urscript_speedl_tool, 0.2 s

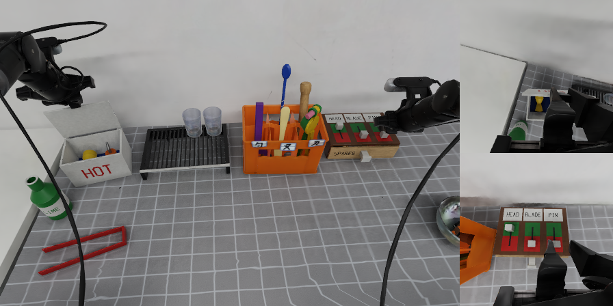R 391 489 513, -1 82 57, 100 0 0, 34. L -376 380 514, -14 83 54, 97 0 25, 22. Camera 589, -3 75 66, 100 3 0

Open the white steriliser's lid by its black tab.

speedl(in_tool([0.000, 0.000, 0.000, 0.00, 0.00, 0.00]), a=5) # right
rq_move(169) # right
speedl(in_tool([0.039, 0.001, 0.032, 0.00, 0.00, 0.00]), a=5) # left
rq_move(211) # left
